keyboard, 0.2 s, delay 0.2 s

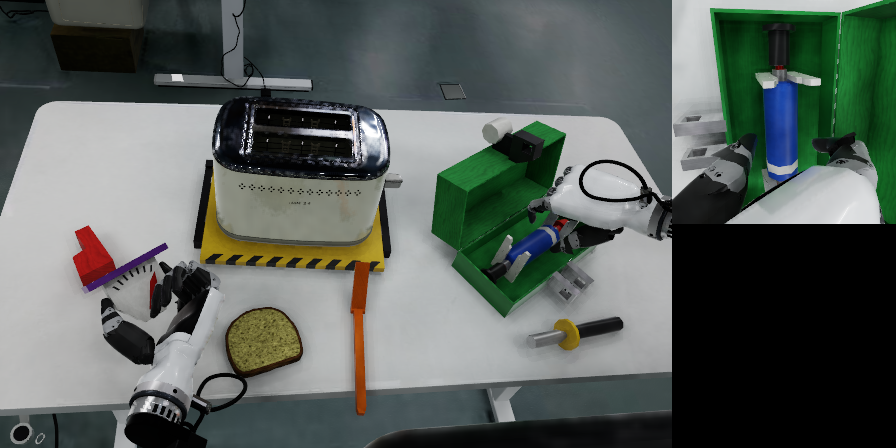R 388 609 512, -18 97 14, -58 -22 78, 42, tips 25 125 186, 27 183 204, 3 129 154, -17 138 147, -37 148 142. L -164 565 357, -71 6 70, 70 4 71, 65, tips -34 89 197, -36 185 205, -4 124 152, 14 136 145, 32 148 139. Camera 690, 9 77 63, 99 -12 0

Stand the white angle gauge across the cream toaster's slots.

R> d26 f11 s41 k5 e6 l2 x3 L> d7 r22 w6 i7 e4 j14 x14
